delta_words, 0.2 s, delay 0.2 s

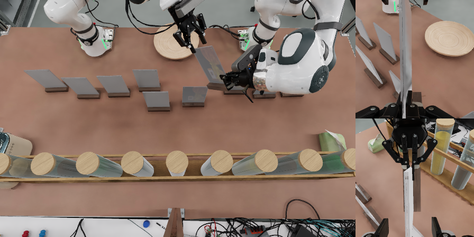R 82 610 531, 51 71 -49, -70 0 -71, 60. L 185 675 436, -51 71 49, 70 0 72, 7. Camera 1046, 0 94 35, 100 0 0

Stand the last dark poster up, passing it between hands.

R right 21 down 15 near 15 tipaway 0 close 41 L tipaway 0 close 7
